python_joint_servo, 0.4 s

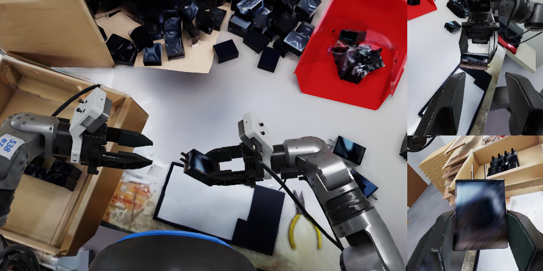R joints -38 -38 28 9 49 28 68, 237 -9 170, -12 98 -15, 87 3 -49, 42. L joints -38 66 -12 -5 -59 50 -67, 243 88 231, -3 -95 -30, -87 -13 47, 37. Camera 91 -8 753, 33 1 -94, 4 -100 0
right.servo_j([-0.665, -0.656, 0.481, 0.151, 0.860, 0.481, 1.183])
right.gripper.move(0.042)
left.servo_j([-0.668, 1.156, -0.213, -0.090, -1.038, 0.868, -1.171])
left.gripper.move(0.037)

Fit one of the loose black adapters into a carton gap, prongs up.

right.servo_j([-0.699, -0.643, 0.480, 0.143, 0.882, 0.505, 1.197])
right.gripper.move(0.000)
left.servo_j([-0.672, 1.146, -0.209, -0.095, -1.048, 0.872, -1.163])
left.gripper.move(0.036)
